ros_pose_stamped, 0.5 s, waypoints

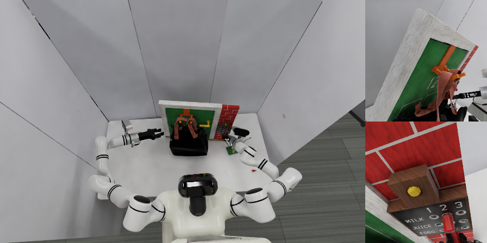R 467 -249 158, 68 13 -72, -15 -94 -31, 12. L 438 173 324, 32 -90 -30, -78 -43 45, 36. Camera -85 50 1371, 49 -1 -87, -6 -100 -2
right_pose: {position: {x: 0.4672, y: -0.2490, z: 0.1585}, orientation: {x: -0.918, y: 0.126, z: -0.356, w: 0.121}}
right_gripper: {position: 0.0120}
left_pose: {position: {x: 0.4382, y: 0.1731, z: 0.3245}, orientation: {x: 0.753, y: -0.291, z: 0.385, w: 0.447}}
left_gripper: {position: 0.0361}

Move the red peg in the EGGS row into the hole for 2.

right_pose: {position: {x: 0.4755, y: -0.2509, z: 0.1589}, orientation: {x: -0.918, y: 0.125, z: -0.357, w: 0.121}}
right_gripper: {position: 0.0000}
left_pose: {position: {x: 0.4383, y: 0.1731, z: 0.3244}, orientation: {x: 0.753, y: -0.291, z: 0.385, w: 0.447}}
